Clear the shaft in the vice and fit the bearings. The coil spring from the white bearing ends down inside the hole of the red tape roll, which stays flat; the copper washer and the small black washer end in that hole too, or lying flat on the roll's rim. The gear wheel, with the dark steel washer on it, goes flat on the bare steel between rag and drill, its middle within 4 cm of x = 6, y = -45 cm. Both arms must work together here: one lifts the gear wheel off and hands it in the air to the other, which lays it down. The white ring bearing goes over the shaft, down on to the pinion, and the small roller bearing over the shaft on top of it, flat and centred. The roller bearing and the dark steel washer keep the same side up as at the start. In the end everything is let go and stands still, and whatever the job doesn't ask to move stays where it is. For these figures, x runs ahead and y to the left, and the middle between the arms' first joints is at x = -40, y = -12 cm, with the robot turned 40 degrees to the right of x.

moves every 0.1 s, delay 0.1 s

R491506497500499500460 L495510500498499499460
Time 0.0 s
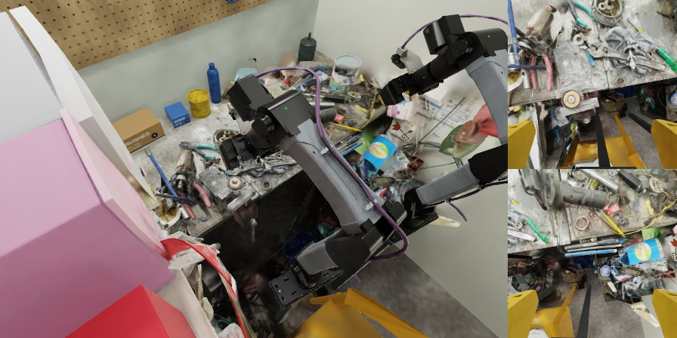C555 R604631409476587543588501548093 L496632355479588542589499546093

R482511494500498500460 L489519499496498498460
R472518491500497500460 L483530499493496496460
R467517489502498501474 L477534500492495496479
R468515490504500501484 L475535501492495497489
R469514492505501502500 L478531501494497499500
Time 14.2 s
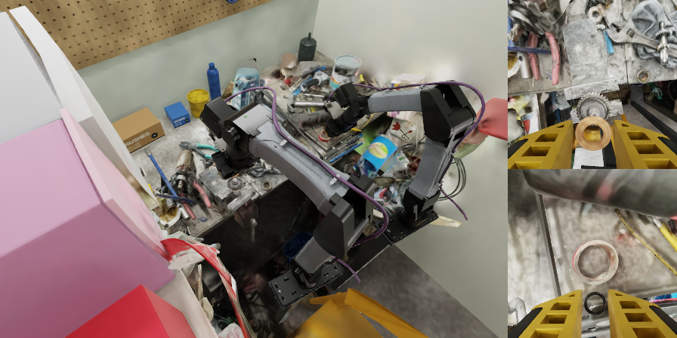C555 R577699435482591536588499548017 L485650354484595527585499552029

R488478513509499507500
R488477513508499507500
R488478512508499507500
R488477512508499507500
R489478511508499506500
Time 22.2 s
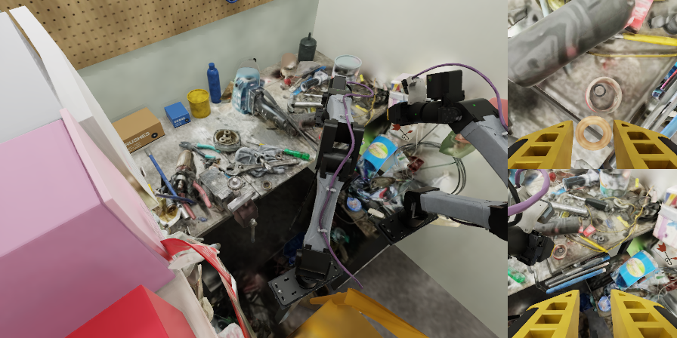C555 R611647409483565574598501522022 L571692436511590542597499475029

L509512502
L507511501
L504507501
L500502502
L498498502
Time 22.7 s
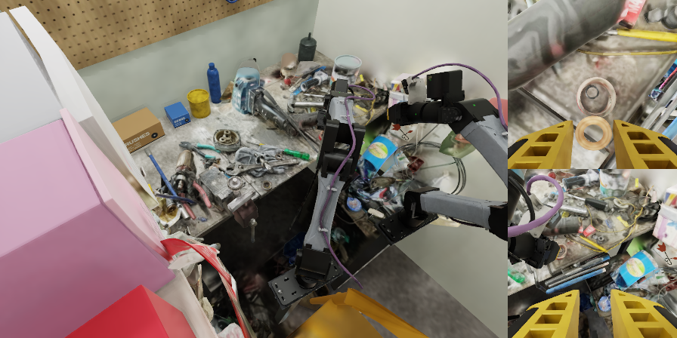C555 R611647409483565574598501522022 L574695436512591541597499474029

L498498502
L498499501
hold
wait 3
L502506505
L505513511
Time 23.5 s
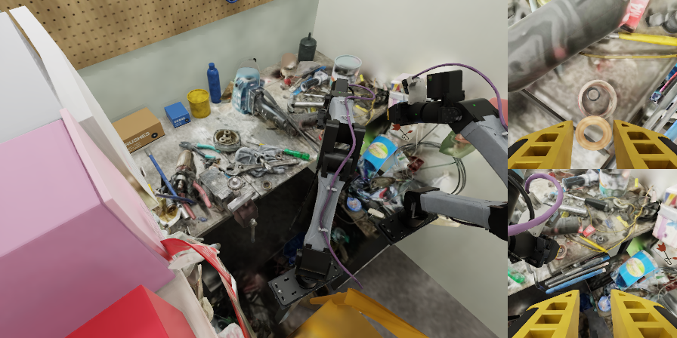C555 R611647409483565574598501522022 L574695437511590542597499475029

L507520514
L508526511
L506526504
L505521500
L505512498
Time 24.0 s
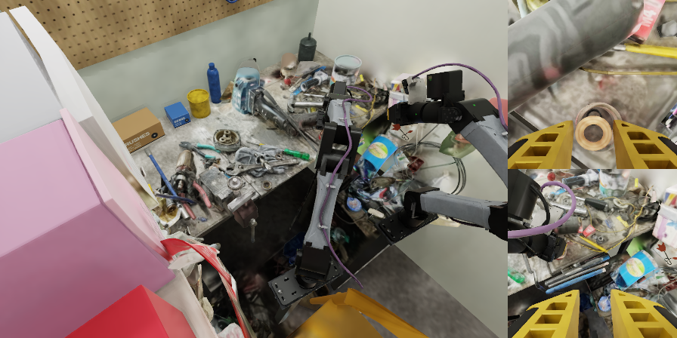C555 R611647409483565574598501522022 L575702443511590542597499476029

L505506498
L505506497500501500514
L504506496499501500507
L504507495
L504508494
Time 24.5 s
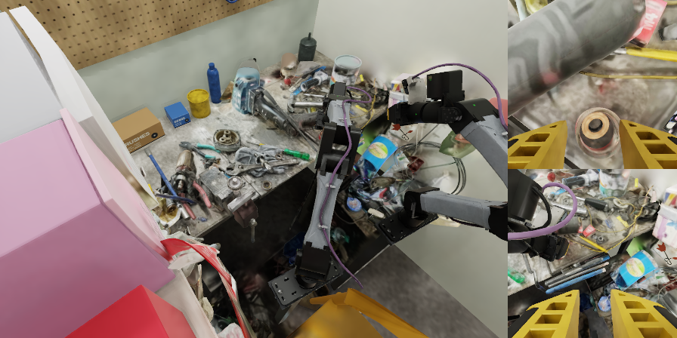C555 R611647409483565574598501522022 L575702444511589544597499476039

L503508494
L502507494
L500505496
L499490498
L500476501
